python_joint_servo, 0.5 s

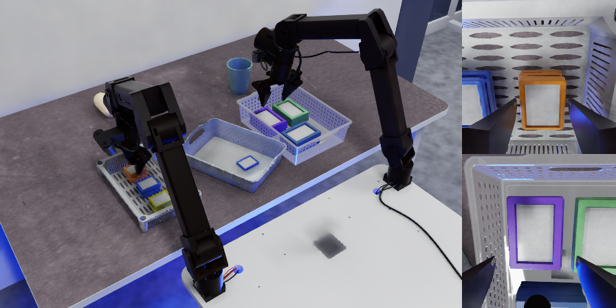R joints 18 111 95 -64 -2 18, 386 -177 103, 12 9 -99, 0 -100 -9, 76. L joints -5 128 105 -67 -1 -95, 426 270 37, -2 1 -100, 100 0 -2, 49. Camera -592 658 955, 63 -44 -64, -57 -82 0
right.servo_j([0.310, 1.945, 1.655, -1.115, -0.039, 0.311])
right.gripper.move(0.076)
left.servo_j([-0.085, 2.241, 1.825, -1.175, -0.012, -1.657])
left.gripper.move(0.049)

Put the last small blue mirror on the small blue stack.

left.servo_j([-0.193, 2.166, 1.848, -1.275, -0.014, -1.597])
left.gripper.move(0.056)
